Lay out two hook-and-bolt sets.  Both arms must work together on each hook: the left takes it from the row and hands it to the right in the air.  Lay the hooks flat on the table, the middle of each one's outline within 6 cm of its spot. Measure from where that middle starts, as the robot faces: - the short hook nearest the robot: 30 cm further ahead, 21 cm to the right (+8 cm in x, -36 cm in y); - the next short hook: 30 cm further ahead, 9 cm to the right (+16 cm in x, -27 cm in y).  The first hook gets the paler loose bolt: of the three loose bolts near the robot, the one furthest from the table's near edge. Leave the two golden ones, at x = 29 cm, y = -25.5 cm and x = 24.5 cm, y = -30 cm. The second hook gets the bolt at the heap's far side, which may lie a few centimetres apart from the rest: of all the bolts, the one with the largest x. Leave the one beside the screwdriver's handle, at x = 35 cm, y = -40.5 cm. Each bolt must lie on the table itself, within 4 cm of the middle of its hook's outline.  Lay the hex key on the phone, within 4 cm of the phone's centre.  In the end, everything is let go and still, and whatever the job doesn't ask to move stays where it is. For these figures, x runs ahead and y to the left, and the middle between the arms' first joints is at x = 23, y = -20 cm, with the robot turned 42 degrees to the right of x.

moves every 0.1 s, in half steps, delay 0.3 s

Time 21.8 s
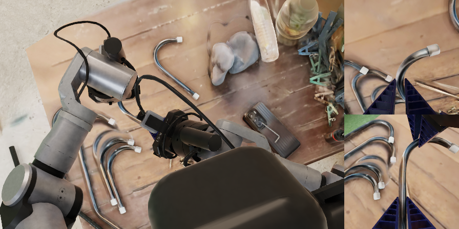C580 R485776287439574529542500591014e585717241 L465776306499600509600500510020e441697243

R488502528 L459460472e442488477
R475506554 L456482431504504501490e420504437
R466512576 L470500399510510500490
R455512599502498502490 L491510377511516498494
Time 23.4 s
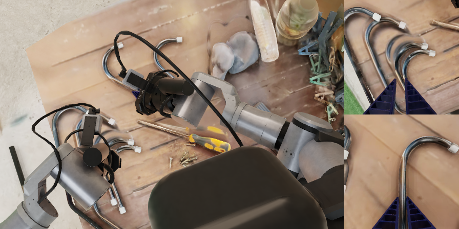C580 R473794316439575527541500591014e566712267 L455770267501597524600500495016e413697203

R496498499
R496498499
R496498499
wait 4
R500500500500500500515
R500498500500500500515
R500484500500500500511
R500470500
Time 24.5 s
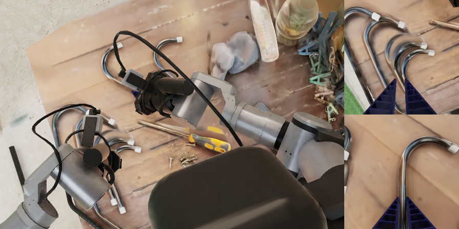C580 R472794316439575527541500591015e566712267 L456770266501597524600500495016e413697203

R510446490498502498488
R519426478497504495488e542498503
R535450438491514488493e535508481
R551486403484520478500
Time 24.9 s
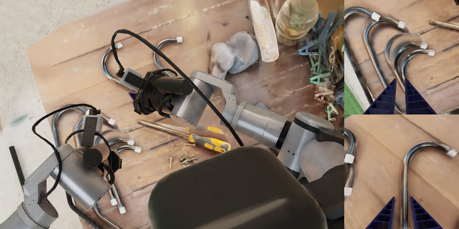C580 R472789315440575526541500591025e567713267 L456770266501597524600500495016e413697203

R556506379479522477500
R553504385481522477500
R555506383481522475500
R555504383481522477500
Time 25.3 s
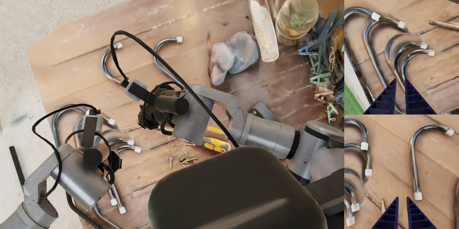C580 R481782301452584526551503586015e572715261 L456770266501597524600500495016e413697203

R557506386481522477500e499508467
R559506386481522475500e498506475
R553504401484518478500
R544504407484516482500
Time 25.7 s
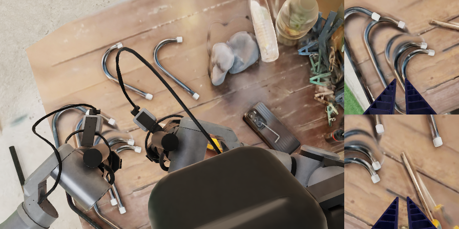C580 R493784277473594520566504575015e572718250 L456770266501597524600500495016e413697203

R533504434489512485500
R522502458494508490500e501500506
R511502480497504495500e504498519
R506502499
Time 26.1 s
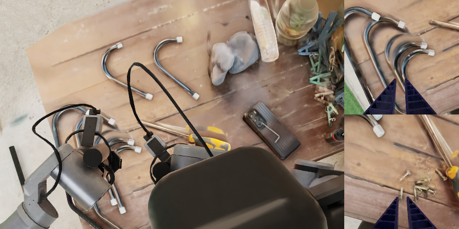C580 R503785258489599511576501565015e571719245 L456770266501597524600500495016e413697203

R504502501
R506502501
R506500501
R504500501
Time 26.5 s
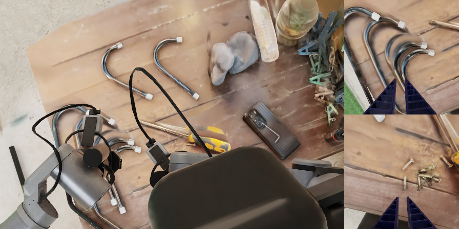C580 R505785253492599509577500563015e570719245 L456770266501597524600500495016e413697203

hold
R504502501
R504502501
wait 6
R499514506500508500500
R498528510500516502500
R498538508500514502500
R499544504500508500500e500498518
R500532502e498496528
R501520506
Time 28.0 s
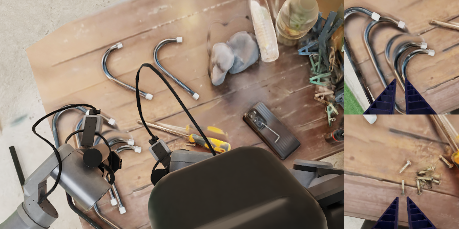C580 R505789255492599510581501558015e571719245 L456770266501597524600500495016e413697203

R498508502502498500484
R498502502500500500484
R498500502e498496518
Re498496516
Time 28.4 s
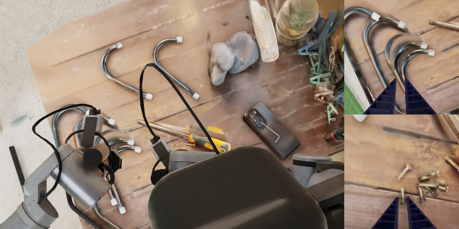C580 R505795255493599510583500556010e571718248 L456770266501597524600500495016e413697203

hold
hold
hold
R500484500 L506502501
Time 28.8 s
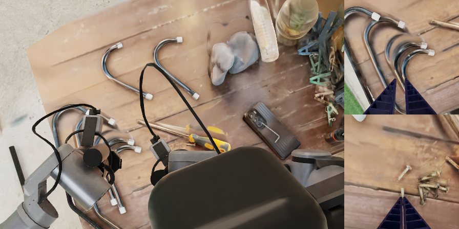C580 R505795255493599510583501556004e571718250 L456770266501597524600500495016e413698203

R500470500 L510504500
R496446516502498502497 L520506501
R497428530503498503497e500490545 L525510499
R493448576508492508497e512480566 L537512498
R491478613512484511497 L544514496
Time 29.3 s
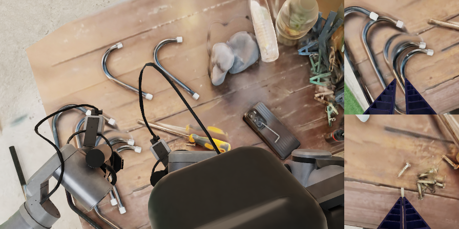C580 R505791255493599510583500556004e571718251 L457771266501597524600500494016e414699204

R497492629512488511497 L554518496
R497494629512488511497 L559522495
R499496629512488509497 L563522494
R497496629512488509497 L565522494
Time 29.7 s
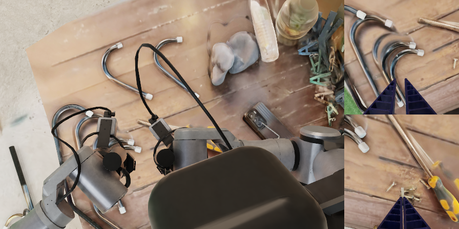C580 R504783271487598514578502563004e574714262 L465774265501597524600500494016e419703206

R497498629512488511497 L565522494
R499498629512488511497 L565522494
R502496628510488509497 L563522494
R499496629510488509497 L561522493
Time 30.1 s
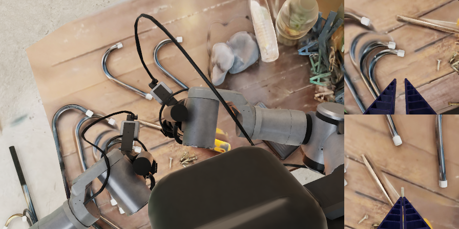C580 R503782297477595520570502571004e579708272 L478778264501597524600500494016e428709209

R500504617510490509497 L553520494
R502514601510492509497e484490515 L548518495
R503536558505496505497e480504499 L538514496
R499554520 L531512497
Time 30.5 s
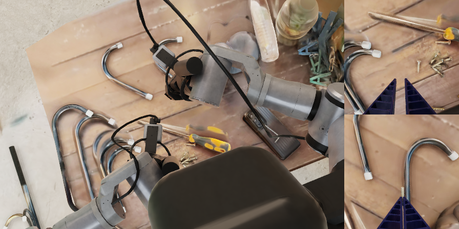C580 R503782323468592524562501579004e580703280 L491782263501597524600500494016e437713211

R498546502 L521508499
R500532498 L515506499e506498518
R498514500 L508504500e500496516
R497504497 L502502502
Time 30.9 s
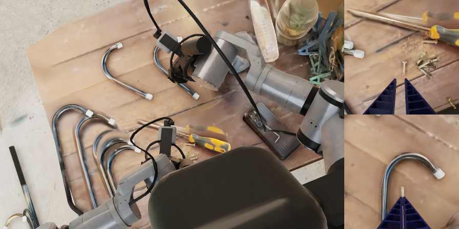C580 R503790333465590526560500580004e576703281 L498785262501597524600500494016e443715213

R494500499
R494500499
R495500497
R497498497
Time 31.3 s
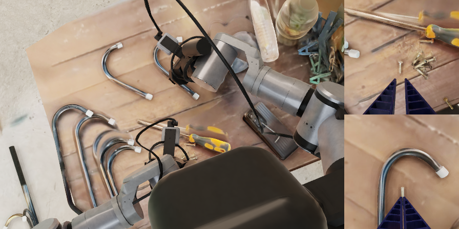C580 R503793333465590526560500580004e575703280 L499785262501597524600500494016e444715214

R497498497
hold
hold
hold
hold
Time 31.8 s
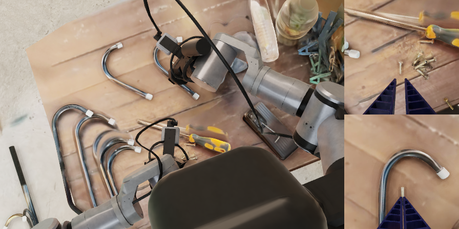C580 R503793333465590526560500580004e574703280 L499786262501597524600500494016e444715214

hold
R498500500500500500514 L499514504500504500500
R498500500500500500510 L500528508502508500500
R500486500500500500506 L497540505502508500500
R498474500 L497544503
R505448503502500500540 L496534499
R512426503502502502540 L501522496
R538416503509502512540 L504508499500502500485
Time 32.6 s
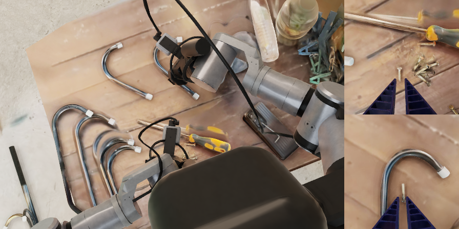C580 R503791333465590526560500580013e576703280 L499792263503597525600499490016e443715215

R564416498516502520540 L504502501500502500485
R573432494514504518540
R558438497513504517528
R541456499509502512513
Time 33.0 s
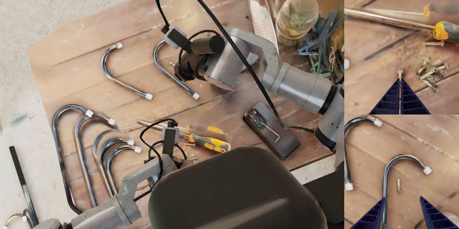C580 R509777333460587530561500579066e587700280 L499795263502597525600500490004e444715214

R529472498506502508500
R511486498e516500483
R503496503 Le496496507
R498498502 Le496496507
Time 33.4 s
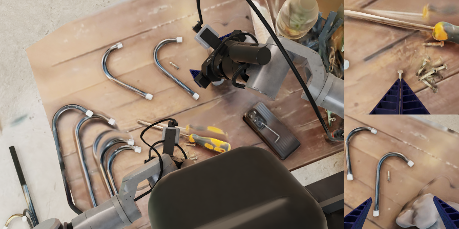C580 R520766332453580538563500578102e605695273 L499795263502597525599500490004e444715214

hold
L494500499
L496500499
L500500500
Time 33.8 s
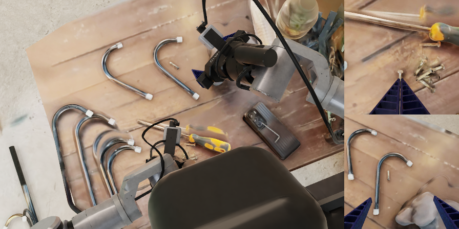C580 R521765332452579539563500578103e607695271 L500795264503597525599500489004e444715215

hold
L500482498
L500466498
L492440519
L483422537504500499498
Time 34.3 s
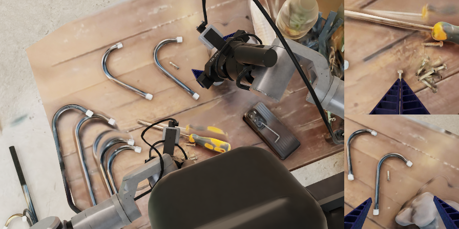C580 R521765332452579539563500578103e607695271 L499795263503597524599500489004e443715215

L465448582513500499498
L449482609515500499498
L433498622514498501498
L435498623515498499498
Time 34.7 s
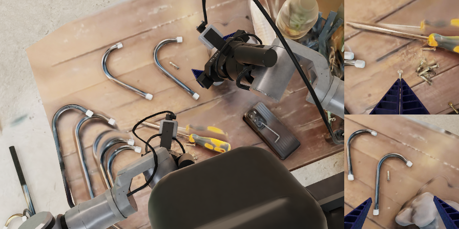C580 R521765332452579539563500578103e607695271 L497784269503596526599500489004e440712219

L435500623515498499498
L434500620515498499498e500484529
L434500620514496501498e507486532
L438500619515496499498
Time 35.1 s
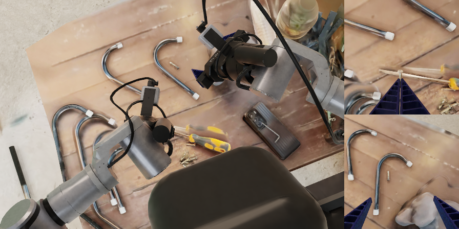C580 R521765332452579539563500578103e607695271 L486783293505593536599499488004e436708226

L444504610515498499498
L444510600513498499498
L468536560506498499498
L479556528
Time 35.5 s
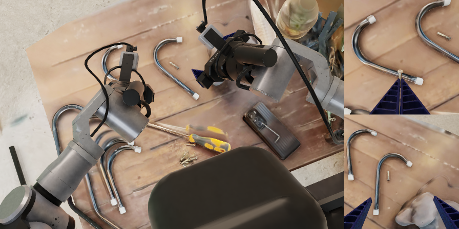C580 R521765332452579539563500578103e607695271 L473783318505589546599500489004e438704233

L495552503
L496536499
L500518500
L500506500
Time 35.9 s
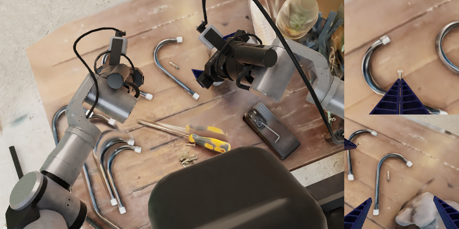C580 R521765332452579539563500578103e607695271 L468790329505586550599500490004e443702239

hold
hold
hold
hold
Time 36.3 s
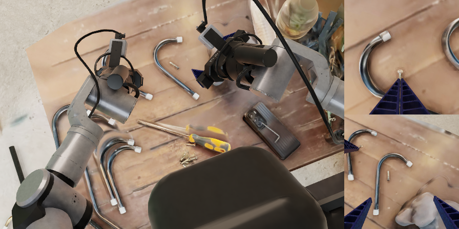C580 R521765332452579539563500578103e607695271 L467794329505587550600500490004e445702240

hold
L502500498500500500514
L502498498500500500511
L502484500500500500506
L498470500
L486442491500500500540
L476420478500500500540
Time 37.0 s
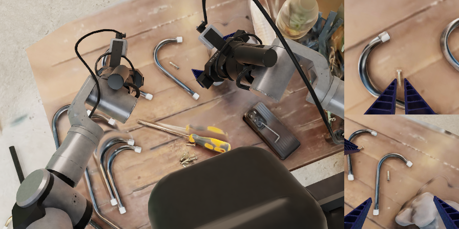C580 R521765332452579539563500578103e607695271 L468793329505587550599500490014e444702239

L453420454502500500540
L435430432502502498540
L430446427500500500540
L440450437500500500528
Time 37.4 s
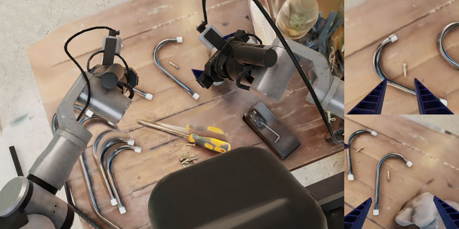C580 R521765332452579539563500578103e607695271 L463781325505587550599501490053e435700235

L461464456500500498512
L470476471
L489488485
L493496494
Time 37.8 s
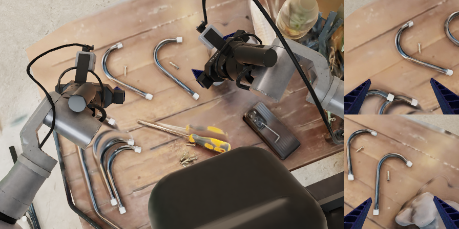C580 R521765332452579539563500578103e607695271 L450770312505587550599500490101e419697223

hold
hold
hold
hold
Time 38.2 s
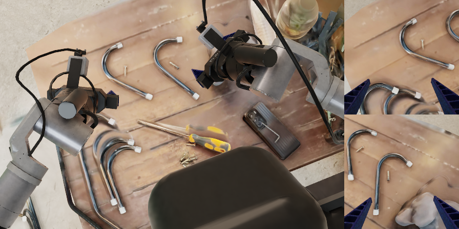C580 R521765332452579539563500578103e607695271 L448768310505586550599500490103e416695219

hold
hold
hold
hold
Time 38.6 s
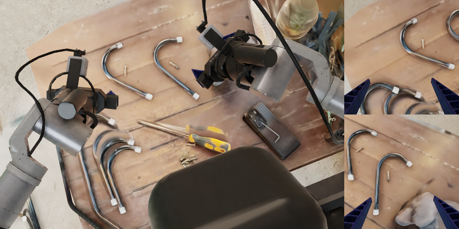C580 R521765332452579539563500578103e607695271 L448768310505587550599500490103e416695219

hold
hold
hold
hold
